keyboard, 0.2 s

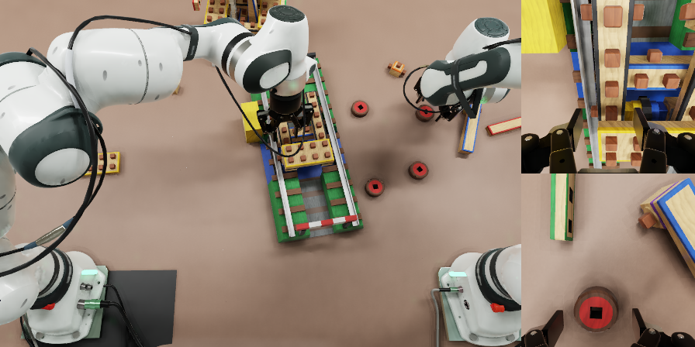R 490 1003 577, 2 100 0, 60 -1 -80, 76. L 56 910 449, 3 97 -26, 99 1 15, 55. Camera 1035, -1 94 35, 100 1 0

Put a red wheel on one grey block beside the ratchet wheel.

R> a2 f5 L> f6 s1
